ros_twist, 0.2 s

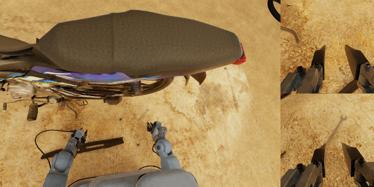R 367 -338 161, 64 -9 -77, -23 -97 -8, 27. L 349 135 160, 63 -40 -67, -44 -89 12, 31. Camera 156 205 1407, 32 -35 -88, -12 -94 33

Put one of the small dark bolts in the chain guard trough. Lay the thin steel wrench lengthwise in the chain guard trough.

right_twist: {linear: {x: 0.024, y: -0.011, z: -0.021}, angular: {x: 0.00, y: 0.11, z: -0.15}}
right_gripper: {position: 0.026}
left_twist: {linear: {x: 0.016, y: -0.067, z: -0.024}, angular: {x: -0.01, y: 0.04, z: -0.05}}
left_gripper: {position: 0.030}
